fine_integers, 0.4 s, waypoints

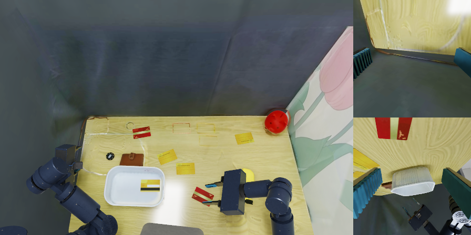R 292 -121 104, -2 72 -69, -98 12 15, 66. L 381 437 107, 56 2 -83, -83 -1 -56, 92. Camera 65 2 1152, 48 3 -88, 10 -99 2
29228,-12119,10438,-16034,19323,8481,6581,38101,43706,10701,-18952,18649,-5623,9152

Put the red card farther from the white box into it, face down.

29091,-14279,2734,-13617,19858,5847,7021,38101,43706,10701,-18944,18636,-5625,9152
